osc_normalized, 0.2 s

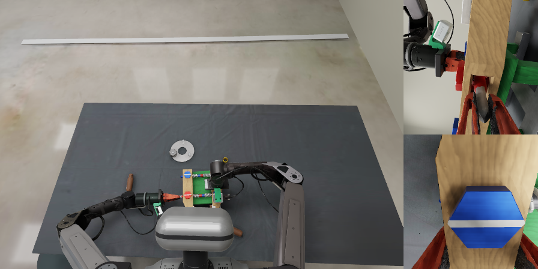R 382 -78 116, -1 0 -100, -4 100 0, 46. L 340 109 110, 4 -100 0, -10 0 -100, 11. Camera 52 -24 1212, 50 1 -87, -1 -100 -2

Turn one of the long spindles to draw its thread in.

[0.000, 0.000, 0.000, 0.000, 0.000, 0.000, 1.00, 0.000, -0.007, -0.004, 0.019, -0.624, 0.003, 1.00]
